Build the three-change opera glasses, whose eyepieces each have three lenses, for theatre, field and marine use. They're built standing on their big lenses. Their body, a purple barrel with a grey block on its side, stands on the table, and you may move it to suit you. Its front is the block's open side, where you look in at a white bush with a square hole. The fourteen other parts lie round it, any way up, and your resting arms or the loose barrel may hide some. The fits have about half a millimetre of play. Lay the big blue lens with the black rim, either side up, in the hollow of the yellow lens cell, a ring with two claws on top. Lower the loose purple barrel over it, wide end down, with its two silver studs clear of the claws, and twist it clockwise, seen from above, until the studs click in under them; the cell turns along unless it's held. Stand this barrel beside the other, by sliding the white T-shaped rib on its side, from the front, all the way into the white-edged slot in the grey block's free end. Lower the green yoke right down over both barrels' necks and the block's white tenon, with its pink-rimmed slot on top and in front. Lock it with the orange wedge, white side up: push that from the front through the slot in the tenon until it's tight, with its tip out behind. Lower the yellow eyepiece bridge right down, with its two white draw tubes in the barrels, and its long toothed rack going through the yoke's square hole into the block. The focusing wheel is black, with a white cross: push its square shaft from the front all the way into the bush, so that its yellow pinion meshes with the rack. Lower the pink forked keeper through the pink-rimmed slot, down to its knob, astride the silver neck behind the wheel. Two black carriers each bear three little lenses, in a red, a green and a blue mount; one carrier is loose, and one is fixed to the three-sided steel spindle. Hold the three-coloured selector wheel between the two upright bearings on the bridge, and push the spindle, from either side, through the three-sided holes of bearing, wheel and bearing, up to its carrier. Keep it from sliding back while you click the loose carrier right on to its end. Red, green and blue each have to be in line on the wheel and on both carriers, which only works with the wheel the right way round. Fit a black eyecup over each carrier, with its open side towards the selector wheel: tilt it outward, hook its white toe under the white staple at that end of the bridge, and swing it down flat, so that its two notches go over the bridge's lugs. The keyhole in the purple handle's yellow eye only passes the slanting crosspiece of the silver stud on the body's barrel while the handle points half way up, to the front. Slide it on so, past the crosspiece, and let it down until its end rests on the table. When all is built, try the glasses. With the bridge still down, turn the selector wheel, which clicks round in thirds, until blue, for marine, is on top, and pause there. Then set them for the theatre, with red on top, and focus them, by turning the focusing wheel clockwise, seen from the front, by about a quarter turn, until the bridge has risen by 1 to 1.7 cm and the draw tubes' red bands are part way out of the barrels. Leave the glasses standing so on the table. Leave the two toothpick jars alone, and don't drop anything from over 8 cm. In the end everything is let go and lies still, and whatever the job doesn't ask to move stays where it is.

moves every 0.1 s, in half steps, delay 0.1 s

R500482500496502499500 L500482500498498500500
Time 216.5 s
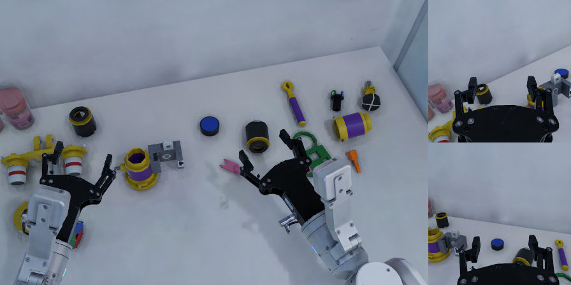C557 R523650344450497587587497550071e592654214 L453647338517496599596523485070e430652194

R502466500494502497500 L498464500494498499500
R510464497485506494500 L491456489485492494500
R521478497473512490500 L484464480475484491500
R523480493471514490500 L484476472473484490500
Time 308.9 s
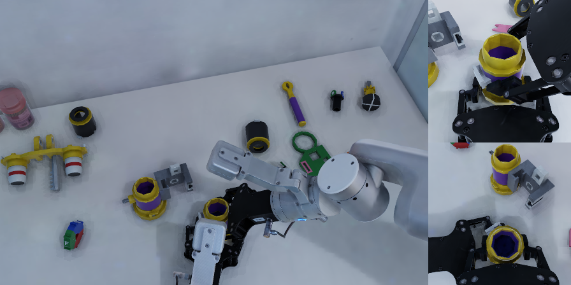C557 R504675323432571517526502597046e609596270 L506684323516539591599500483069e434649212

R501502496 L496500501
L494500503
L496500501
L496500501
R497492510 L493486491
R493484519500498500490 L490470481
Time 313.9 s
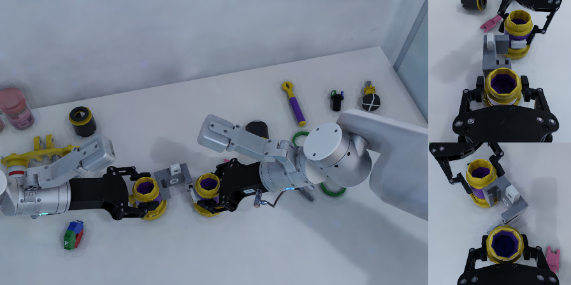C557 R500675335431570516522500597046e600597274 L476673335581551529534499406046e421618239

L500500500500500500460
L500500500500500500460
L500502500500500500460
hold
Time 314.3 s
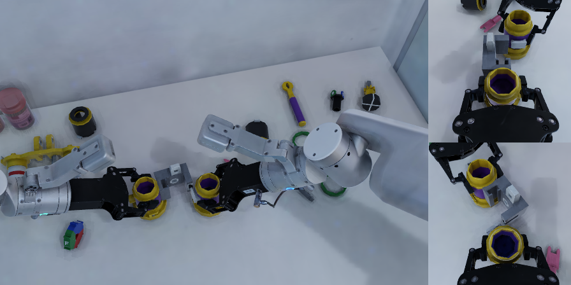C557 R500675335431570516522500597046e600597275 L476673335581551529534499406046e421618239

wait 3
R499500504
R497500508500502500490
R497500510
R499500510
R499500510
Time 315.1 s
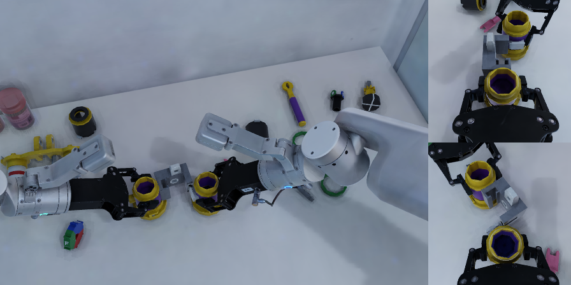C557 R499675336431570516522500597046e599597275 L476673335581550529534499406046e421618239

R499500508
R498500512
R498500516
R500500500
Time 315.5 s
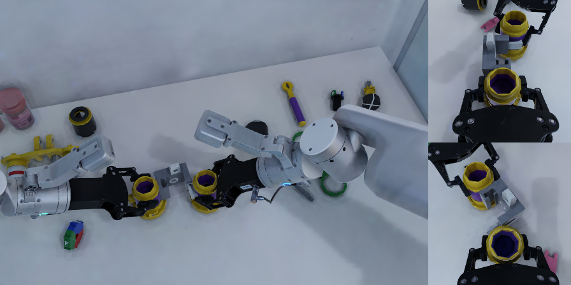C557 R499675337431570516523501597046e598597275 L475673335581550529534499406046e421618239

R500500500
hold
hold
hold
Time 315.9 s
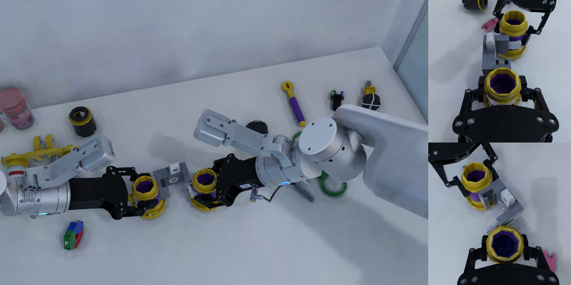C557 R499675337431570516523500597046e598597275 L475673335581550529534499406046e421618239

hold
R502500500
R504500497
R504500497
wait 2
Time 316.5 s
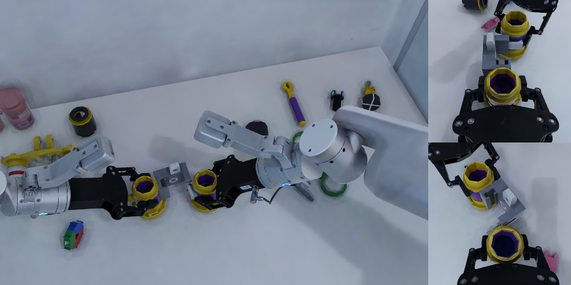C557 R499675336431570516523500597046e599597275 L475673335581550529534499406046e421618239

R504500503
R504500503
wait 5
R499500504
R499500506
R497500506
R497500506
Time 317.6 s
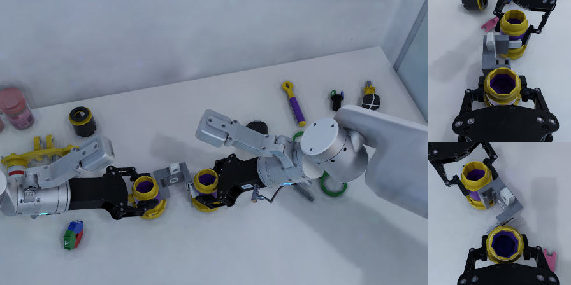C557 R499675337431570516523500597046e598597275 L475673335581550529534499406046e421618239

R497500506
R497500508
R496500512
R494500513
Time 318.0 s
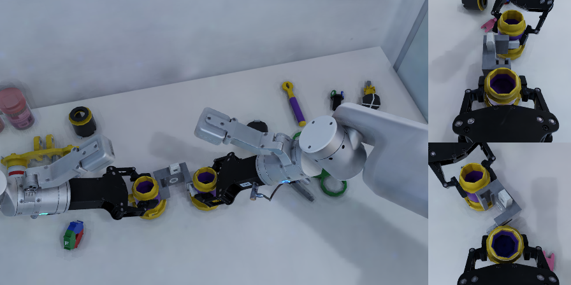C557 R499675338431570516523501597046e597597276 L475673335581550529534499406046e421618239

R494500513
R494500513
R494500515
R494500511
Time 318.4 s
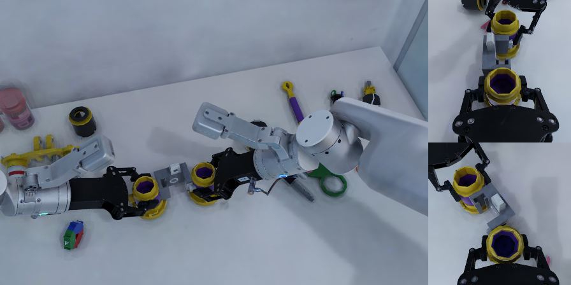C557 R498675341431570516523501597046e595598277 L476673335581550529534499406046e421618239

R497500510
R497500508
R497500508
R500500500
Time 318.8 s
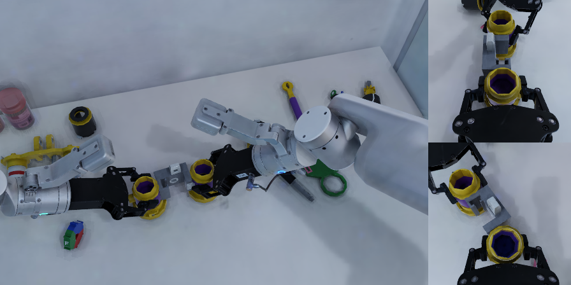C557 R497675342431570516523501597046e594598277 L476673335581550529534499406046e421618239

R500500500
hold
hold
hold
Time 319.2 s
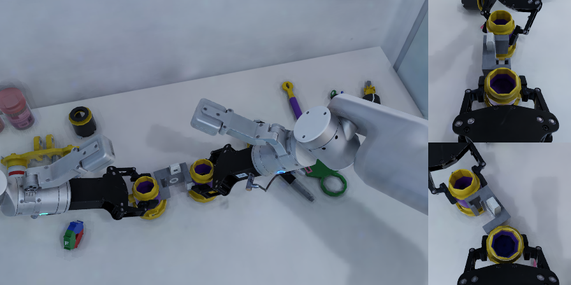C557 R497675342431570516523500597046e594598277 L476673335581550529534499406046e421618239

R500500500500500500516 L500500500500500500516
R500500500498500500516 L500500500500500500516
R500500500500500500513 L500500500500500500513
L499492506
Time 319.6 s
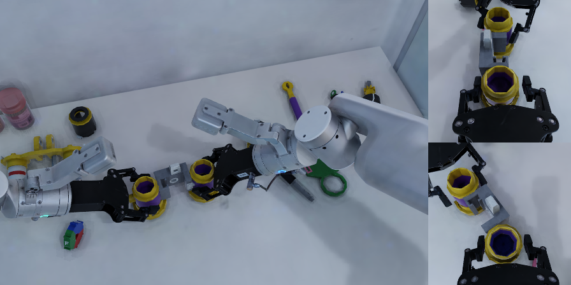C557 R498675342431570516523500597060e594598277 L476674334581551528533499406060e421618238

R496498497 L499492506
L499494504
L500496502
R506480499 L492482501
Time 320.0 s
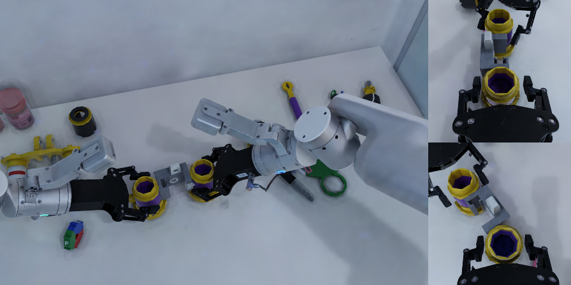C557 R498675342431571516523500597060e596597277 L476673334581551528534499406060e419617238

R515460496 L482470498
R528446500502512502500 L467454492
R536444499503524504500 L458446482
R549462494505530505500 L450452479
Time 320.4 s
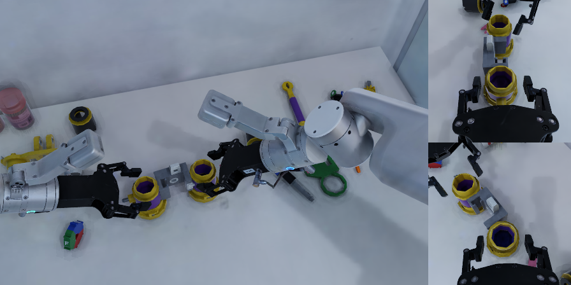C557 R504666342432569526535499594060e604595273 L469665332581551529534499406060e414615235

R555478493505534505500 L451466477
R560494490503536504500 L458478480
R560500490503536504500 L466484483
R560504490505534505500 L481490489
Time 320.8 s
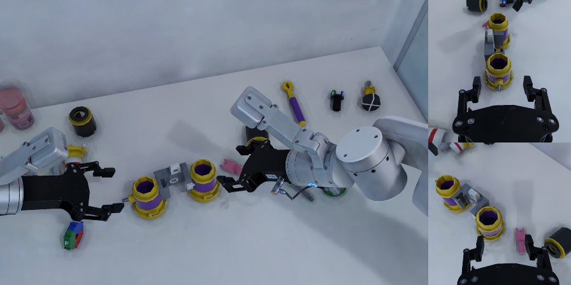C557 R514664341439566544556497583060e614595266 L462661329581551529534499406060e410613231

R560506490505534505500e544520455 L492496497
R560510490503536504500e538522459
R558512487503536504500 Le496486503
R558512487503536504500 Le496484503
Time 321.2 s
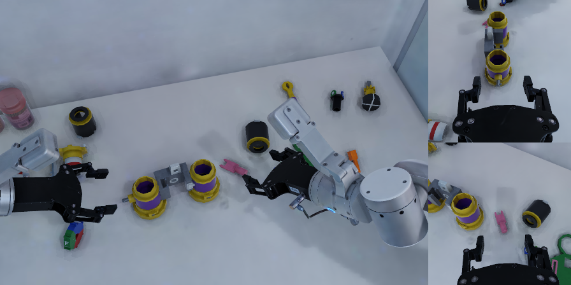C557 R526665341451562562576495565060e622598258 L462660328582550529534499406060e408612230

R558510489503536504500 L496502499
R558510489505536505500
R558510489505534505500
R558512489503534504500
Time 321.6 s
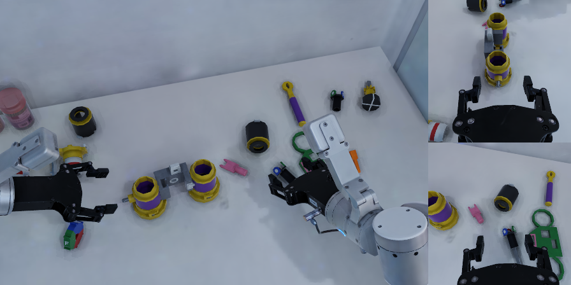C557 R539666340467557575591496542060e626600253 L461660328581551529534499406060e408610231

R560510492503536504500
R557514493503536504500
R553516495503534504500
R529512496502520502500
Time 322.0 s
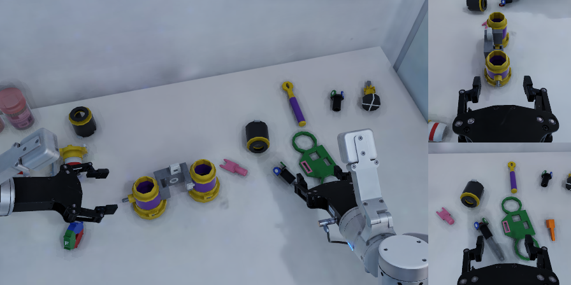C557 R552668339488553584599498516060e627602251 L461660328581551529534499406060e408610231

R519512496502516502500
R526512501504520503500 Le497486504
R524516501502518502500 Le497486504
R518514502502514502500e494522499 L496502499
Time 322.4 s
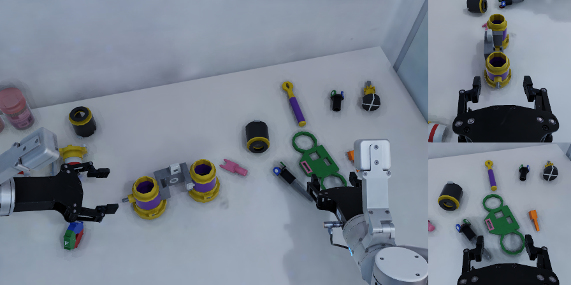C557 R557671339499551586600499502060e626605251 L461660328581551529534499406060e408609231

R511512506502510502500e492522499
R507516505500508502500
R505516505500508500500
R503512506502508500500
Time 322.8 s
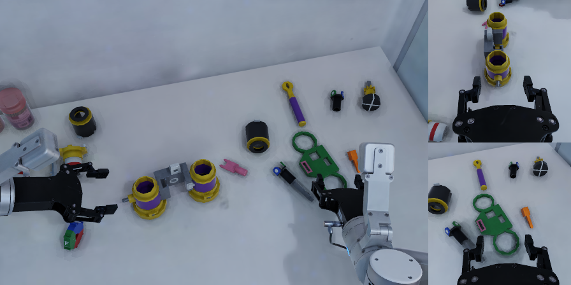C557 R559674340504551586600500496060e624608252 L461660328581551528534499406060e408609231

R501512506502508500500
R503512504502506500500
R500506502
hold
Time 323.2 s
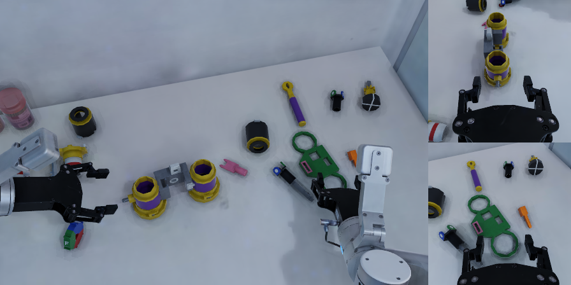C557 R559675341506550586600500493060e622610253 L461660328581551528534499406060e408608231

hold
hold
R501514508
R502526514
R500524512
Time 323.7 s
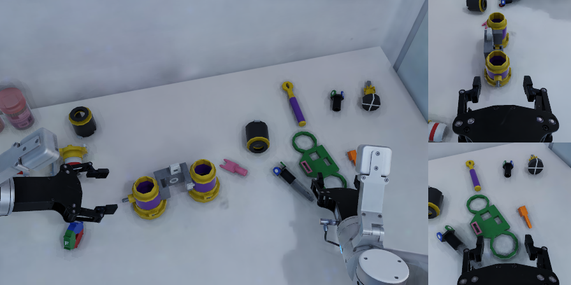C557 R560677343507550586600500492060e622611254 L461660328581551529534499406060e408608231

R499518510
R499516510
R499516508
R499514506
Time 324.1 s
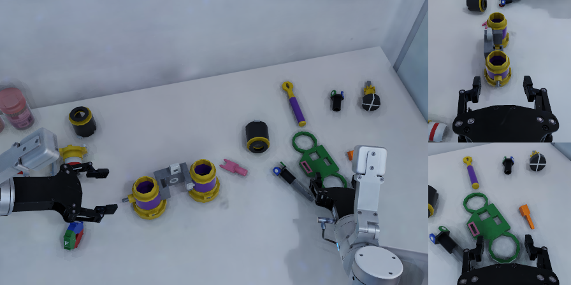C557 R560681345507550586600500492060e620612254 L461660328581551529534499406060e408608231

R499514506
R499510506
R499508504
R497508504
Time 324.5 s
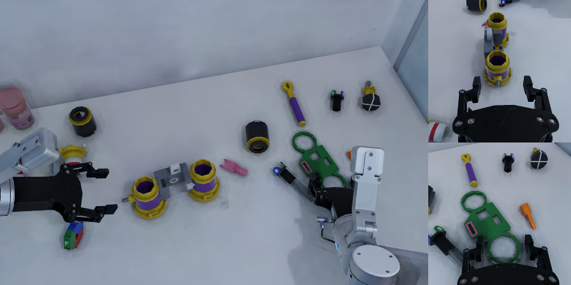C557 R560683346507550586600500492060e619613255 L461660328581551529534499406060e408608231

R498506502498500502460
R498502502498500502460
R500500502500500500460
R500500500500500500460
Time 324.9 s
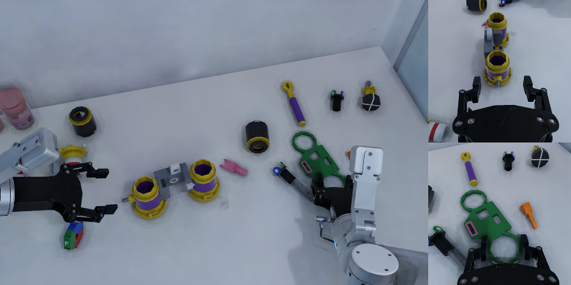C557 R560684346507550586600501492048e619613255 L461660328581551529534499406060e408608231

R500500500500500500460
R498500500500500500460
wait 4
R498480500502496500490 L504490488500492500500
R498458502502492502490 L505480476498486502500
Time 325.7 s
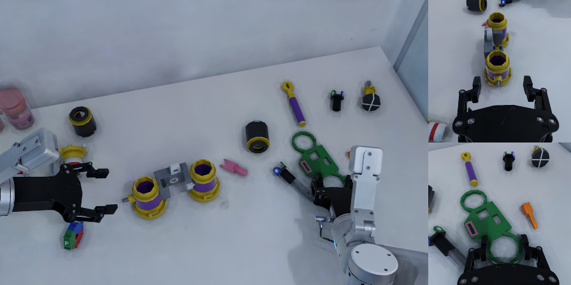C557 R559682346505551586600501494048e621612254 L461659327580551532538499408060e404607226

R483446504506480503490 L510470457498480502500
R469444504512468504490 L512462451500474500500
R458456500512464504490 L513462445498476500500
R456466498510466503490 L513466449498478502500
